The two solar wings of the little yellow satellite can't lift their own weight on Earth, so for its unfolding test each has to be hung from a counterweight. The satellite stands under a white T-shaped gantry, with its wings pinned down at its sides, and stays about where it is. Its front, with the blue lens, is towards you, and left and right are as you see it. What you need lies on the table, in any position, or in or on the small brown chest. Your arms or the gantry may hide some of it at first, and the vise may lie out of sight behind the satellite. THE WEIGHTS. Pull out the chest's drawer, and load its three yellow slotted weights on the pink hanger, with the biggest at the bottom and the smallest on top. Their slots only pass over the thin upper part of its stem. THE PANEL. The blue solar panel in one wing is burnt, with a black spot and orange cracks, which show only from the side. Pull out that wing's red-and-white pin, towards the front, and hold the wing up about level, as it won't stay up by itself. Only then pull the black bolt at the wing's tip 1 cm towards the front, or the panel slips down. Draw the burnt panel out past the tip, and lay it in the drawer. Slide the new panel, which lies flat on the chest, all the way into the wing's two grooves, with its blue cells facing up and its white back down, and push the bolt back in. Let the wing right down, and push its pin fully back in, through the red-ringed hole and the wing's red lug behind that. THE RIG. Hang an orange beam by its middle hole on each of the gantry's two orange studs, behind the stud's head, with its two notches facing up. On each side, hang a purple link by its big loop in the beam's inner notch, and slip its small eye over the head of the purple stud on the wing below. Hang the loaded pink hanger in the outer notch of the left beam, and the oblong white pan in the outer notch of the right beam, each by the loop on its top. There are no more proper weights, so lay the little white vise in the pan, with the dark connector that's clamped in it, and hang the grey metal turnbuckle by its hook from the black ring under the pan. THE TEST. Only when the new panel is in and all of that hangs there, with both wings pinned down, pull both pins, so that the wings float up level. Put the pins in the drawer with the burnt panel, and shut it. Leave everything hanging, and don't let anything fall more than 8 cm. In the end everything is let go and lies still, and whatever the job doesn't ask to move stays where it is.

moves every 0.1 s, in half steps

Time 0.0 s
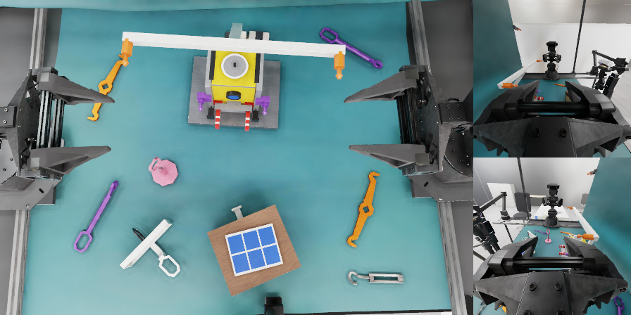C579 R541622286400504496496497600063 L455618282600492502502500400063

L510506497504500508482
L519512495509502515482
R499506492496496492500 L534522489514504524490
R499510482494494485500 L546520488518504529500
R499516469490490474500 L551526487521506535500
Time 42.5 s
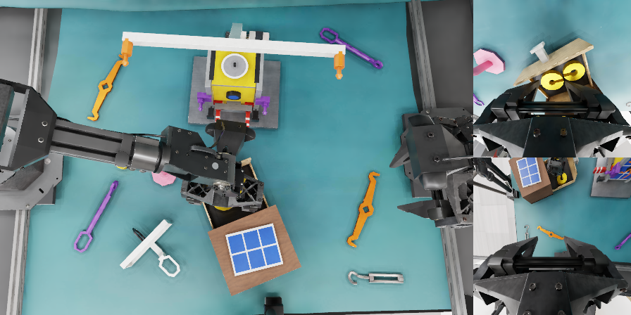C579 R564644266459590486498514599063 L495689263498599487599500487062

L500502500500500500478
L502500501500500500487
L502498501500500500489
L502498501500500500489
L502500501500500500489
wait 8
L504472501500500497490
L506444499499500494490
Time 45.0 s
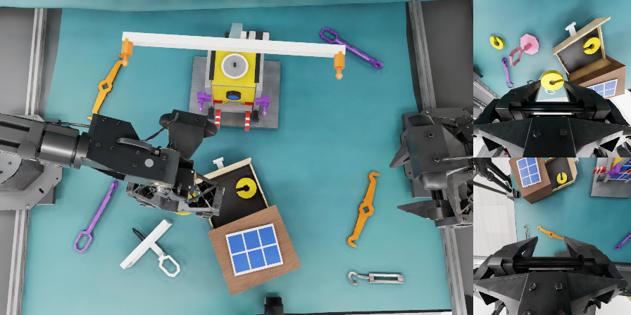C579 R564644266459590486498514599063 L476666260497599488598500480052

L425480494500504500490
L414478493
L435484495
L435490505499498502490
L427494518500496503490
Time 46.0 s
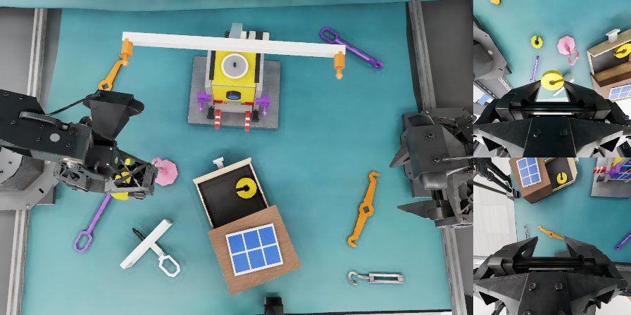C579 R564644266459590486498514599063 L448662268498599487599501488052

L456526565500464503490
L468536569500458503490
L481528549500470503490
L491534547500468503490
L497544549500464503490
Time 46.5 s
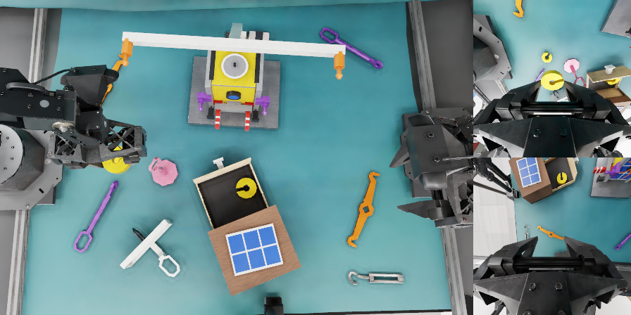C579 R564644266459590486498514599063 L444667279501599487600501510052

L498540542499470504490
L498544544501468506490
L503550548499464504490
L499544540499470504490
L498546544499468504490
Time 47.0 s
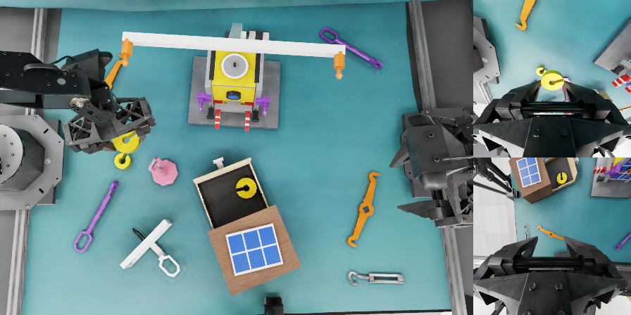C579 R564644266459590486498514599063 L446675291505599488593500536052

L500550546499466504490
L497544539499470504490
L494546526498478503490
L494548513498486503490
L491550511498488506490
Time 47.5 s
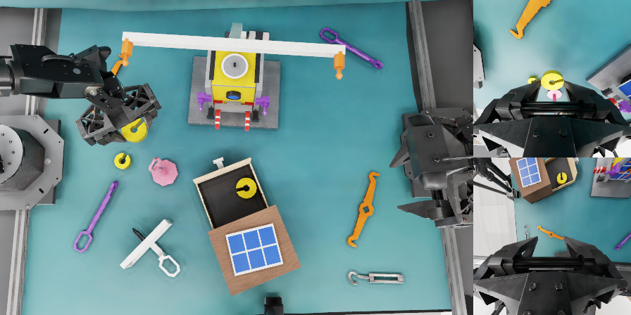C579 R564644266459590486498514599063 L448682298507599489586500550052

L491538505499492504490
L490534500499496504490
L490530497
L488530496
L487530494
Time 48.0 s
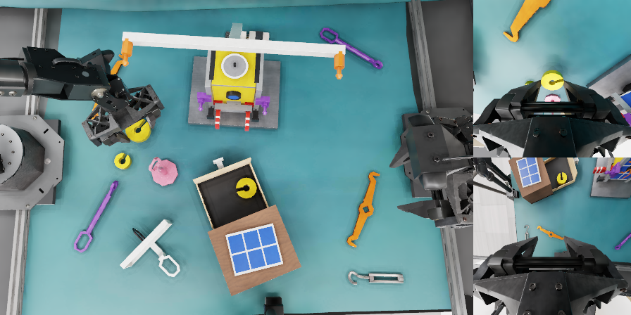C579 R564644266459590486498514599063 L448688300507599490585500553052

L487524494
L488524496
L489524494
L487524494
L487520494
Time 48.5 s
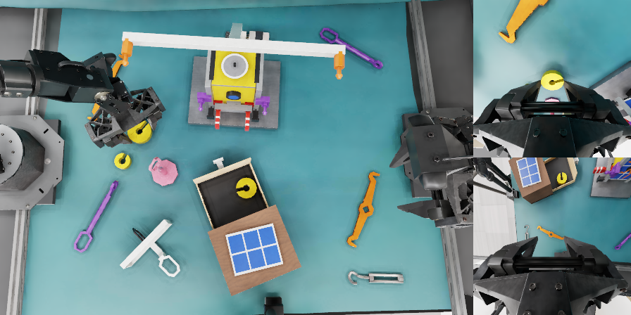C579 R564644266459590486498514599063 L448691300507599490585500553052

L487514494
L488510496
L487510494
L487510494
L487510494
L491508495
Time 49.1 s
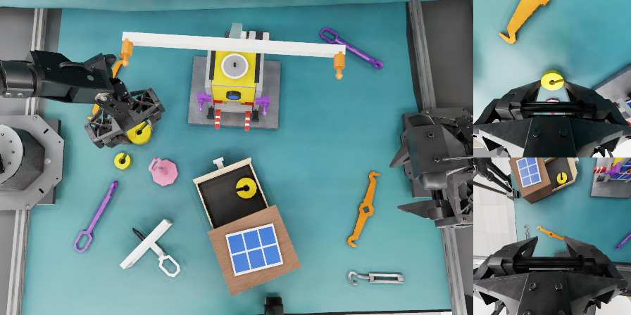C579 R564644266459590486498514599063 L447692300506599489585500553052

L490508497
L492506497
L492506497
L492506497
L494506498
L492506497
L492506497
L492506497
L492506497
L492506497
L492506497
L492506497
L492506497
L492506497
L492506497
L492506497
L495506496
L492506497
L494506498499500502514
L494506498499500502512
L495480496502502501509
L497456495504506501500
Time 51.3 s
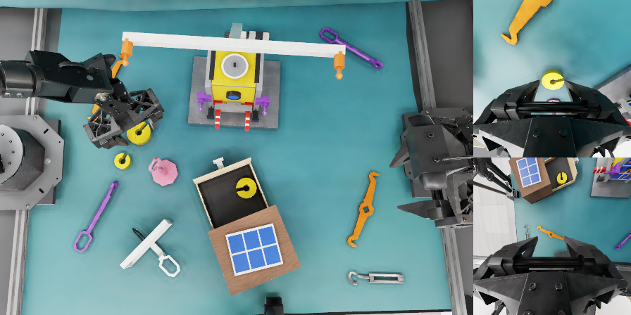C579 R564644266459590486498514599063 L446691300505599489585501552062

L492456497517516501500
L490466500529524502500
L487480500535530505500
L480488502536532506500
L477494507536532506500
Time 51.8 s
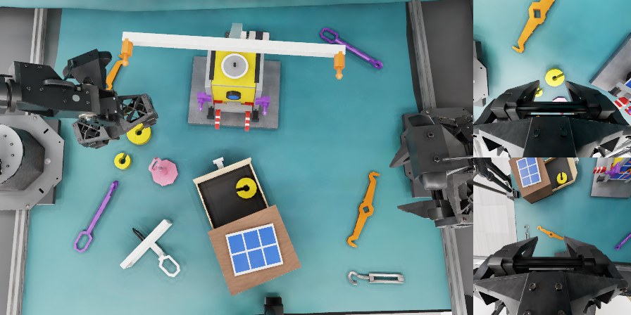C579 R564644266459590486498514599063 L444685300503599510593494536062

L477496507536534506500
L480496509536534506500
L480498509536534506500
L481500511535534505500
L486500512536534503500
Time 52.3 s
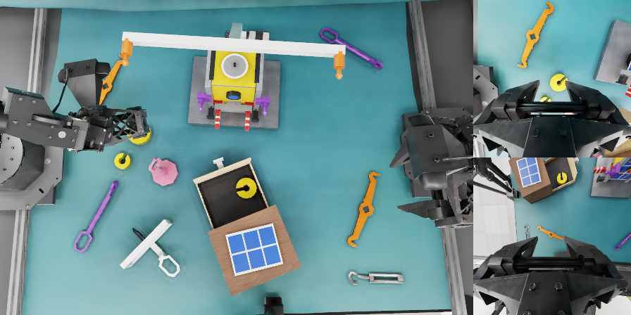C579 R564644266459590486498514599063 L441684302505593536599490511062

L490500510534536502500
L492500507534538502500
L496500505532538502500
L500500503530540501500
L504500498530540501500
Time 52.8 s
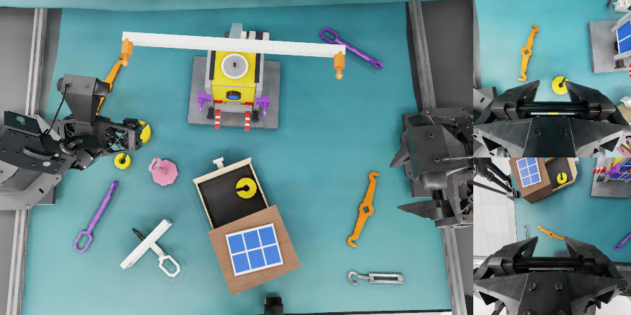C579 R564644266459590486498514599063 L441683303518583554598490482062

L507500495528542500500
L510502490527542501500
L512504489527542501500
L508506486522538502500
L506508487519534502500
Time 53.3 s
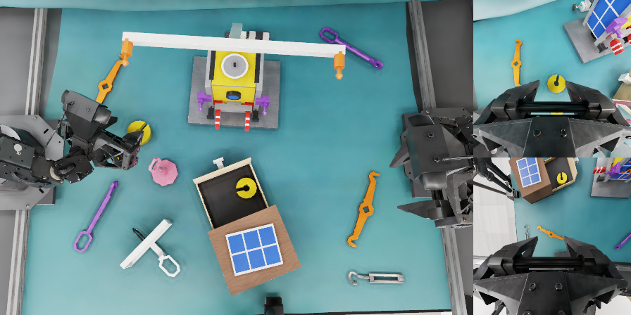C579 R564644266459590486498514599063 L444683300536572560588494454062

L503510487516530502500
L503510487513528503500
L502512484512526504500
L499510492509518505500
L497508495505510504500
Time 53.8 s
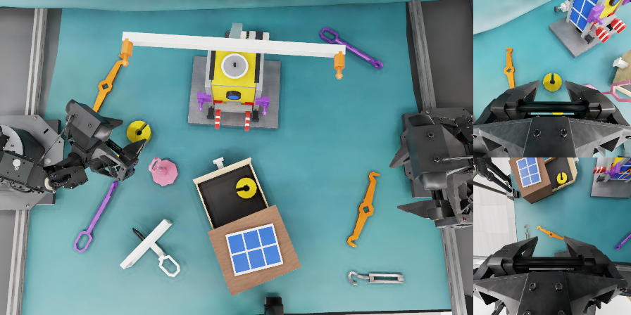C579 R564644266459590486498514599063 L445684298545568558580498440062

L493506499
L492506501
L492506501
L493506502
L494506501
L493506502
L492506501
L492506501
L492506504
L492506504
L492506501
L494504501
L490506503
L490506503
L490506503
L493504502
L493504502
L494504501
L494504501
L494502501
L494504501
L494504501
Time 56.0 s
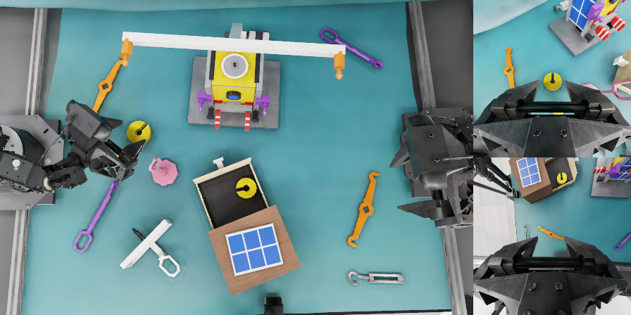C579 R564644266459590486498514599063 L445684298546568558579499439062

L496504499
L494504501
L499516507
L503526510
L503528512
L498524512
L498520509
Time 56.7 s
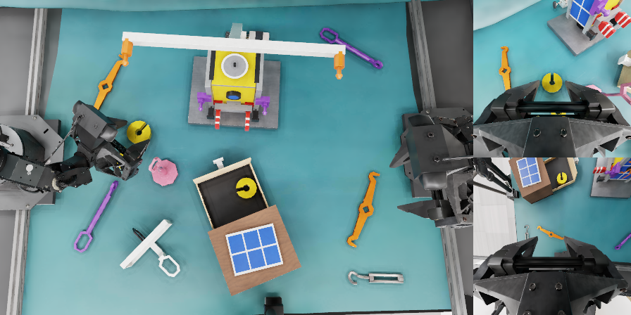C579 R564644266459590486498514599063 L446688299546567557579499438062

L499520507
L499518507
L499518507
L501518508
L499514507
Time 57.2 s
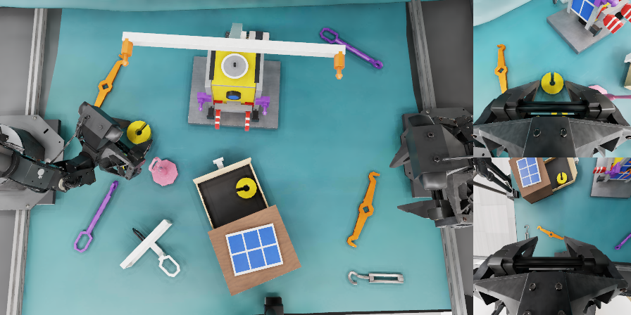C579 R564644266459590486498514599063 L447692300546568558578500438062

L502508504
L500504503
hold
hold
hold
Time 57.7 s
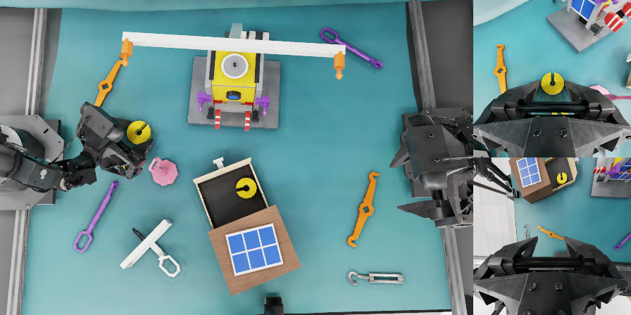C579 R564644266459590486498514599063 L447692300546568558578500437062

L499500502500500500478
L499500502500500500478
L499500502500500500487
L499502502500500500489
L499500502500500500489
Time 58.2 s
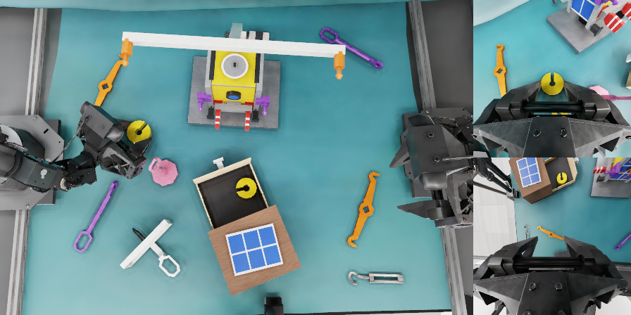C579 R564644266459590486498514599063 L447692300546567557578500437052

L496502502502500501489
hold
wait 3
L501478498498500499490
L504458495
L496442469498510496490
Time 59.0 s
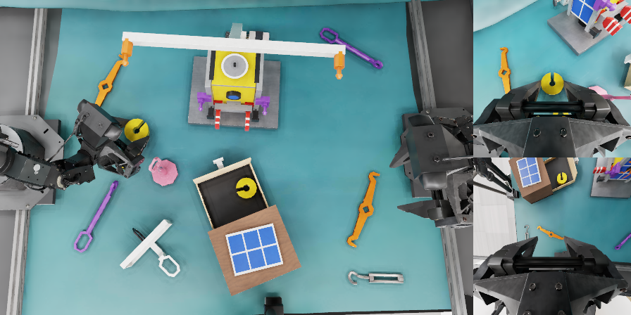C579 R564644266459590486498514599063 L447689300546568558578501437052

L490440441498518496490
L497454421498526496490
L502468417498528499490
L508478422498528499490
L518478420498528499490
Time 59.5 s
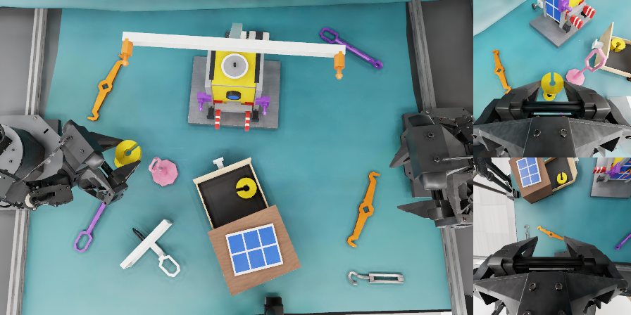C579 R564644266459590486498514599063 L445682286555568549566500425052

L524478422498526499490
L524480427497524498490
L517484452498516499490
L523486465500512497490
L528486468500510497490
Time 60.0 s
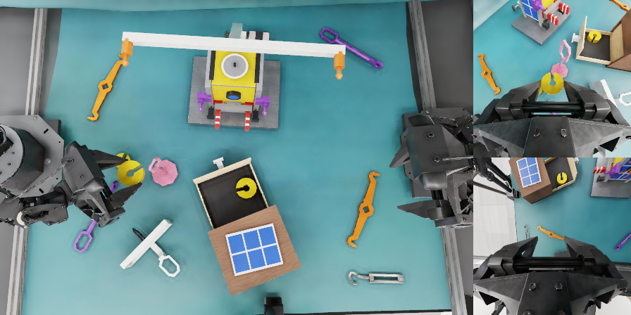C579 R564644266459590486498514599063 L448679274561568540555500417052

L531486468498510496490
L526486470498508496490
L525488481500506497490
L525490491
L522492497
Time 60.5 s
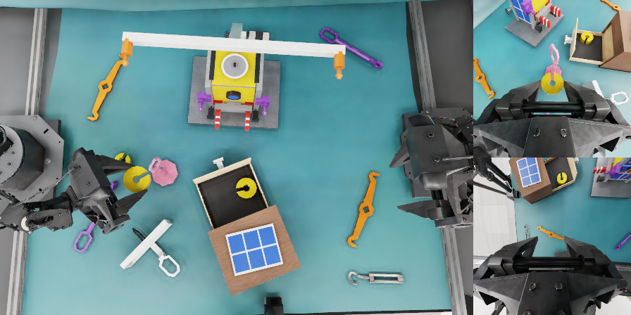C579 R564644266459590486498514599063 L451678272562568538552500415052

L523492503
L524492501
L523492500
L518492497
L515492494
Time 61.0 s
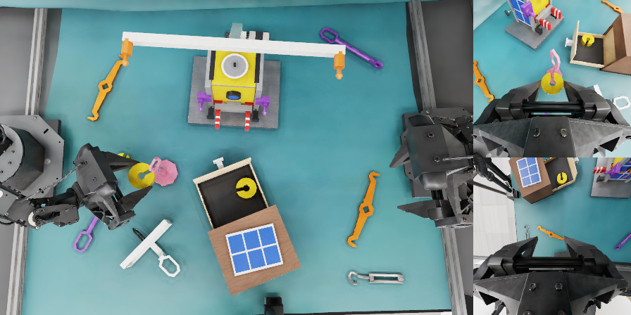C579 R564644266459590486498514599063 L454679273562568538553500415052

L512492492
L511490493
L511490493
L511490493
L511490493
L511490493
L509492495
L507494498
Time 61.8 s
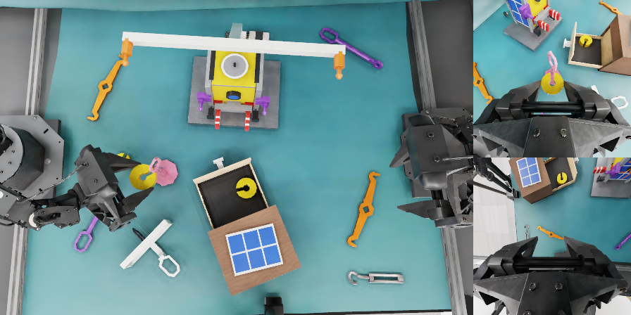C579 R564644266459590486498514599063 L454678273563568538552500415052

L504496498
L503498500
L504498498
L503498500
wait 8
L508500503
L513500510
L516500512
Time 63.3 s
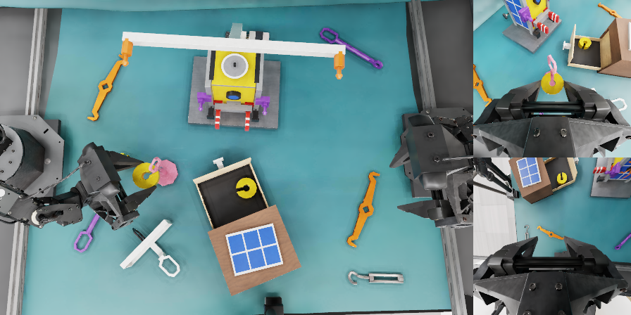C579 R564644266459590486498514599063 L456677274564567537552499414052

L516502512
L517502511
L517502511
L515504510
L514506508
